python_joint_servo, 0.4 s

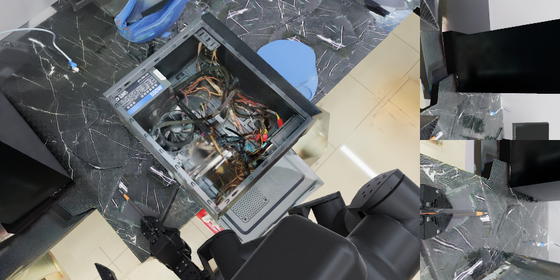R joints -6 -6 65 -107 -33 23 -73, 359 99 18, 86 4 -50, 6 -100 1, 7. L joints 52 23 18 -144 26 14 -1, 363 294 138, 96 -13 -25, -14 -99 -2, 108. Camera 169 47 1014, 23 -22 -95, -68 -74 0
right.servo_j([-0.103, -0.113, 1.140, -1.864, -0.582, 0.393, -1.266])
right.gripper.move(0.007)
left.servo_j([0.910, 0.397, 0.322, -2.512, 0.459, 0.250, -0.017])
left.gripper.move(0.108)

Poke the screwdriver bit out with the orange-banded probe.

right.servo_j([-0.164, -0.180, 1.124, -2.217, -0.688, 0.694, -1.370])
right.gripper.move(0.000)
